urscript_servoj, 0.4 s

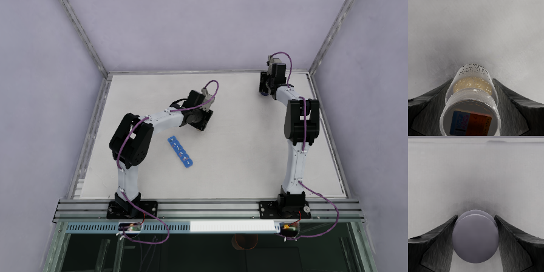R joints 0 132 97 -1 0 0, 609 -304 42, 81 0 -59, 1 -100 0, 49. L joints -35 114 77 -16 1 0, 393 33 32, 49 -34 -80, -57 -82 0, 49. Camera -180 -5 941, 49 2 -87, 0 -100 -2
servoj([-0.0033, 2.2994, 1.6984, -0.0251, -0.0009, -0.0033]) # right
rq_move(114) # right
servoj([-0.6134, 1.9954, 1.3494, -0.2771, 0.0094, -0.0026]) # left
rq_move(114) # left

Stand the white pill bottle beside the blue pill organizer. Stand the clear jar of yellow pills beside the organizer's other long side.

servoj([-0.0034, 2.2548, 1.7445, -0.1074, -0.0053, 0.0026]) # right
rq_move(151) # right
servoj([-0.6152, 1.9450, 1.4081, -0.3664, 0.0107, -0.0064]) # left
rq_move(151) # left
